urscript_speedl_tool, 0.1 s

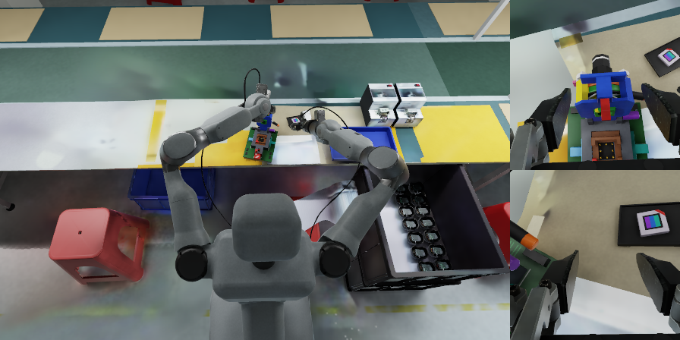R 204 1173 900, -36 71 61, 93 21 30, 52. L 45 1037 889, 11 80 59, 98 1 -20, 60. Camera 1257, 0 88 47, 100 0 0

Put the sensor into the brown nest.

speedl(in_tool([0.039, 0.106, 0.050, -0.20, -0.12, -0.25]), a=5) # right
rq_move(121) # right
speedl(in_tool([0.000, 0.000, 0.000, 0.00, 0.00, 0.00]), a=5) # left
rq_move(101) # left
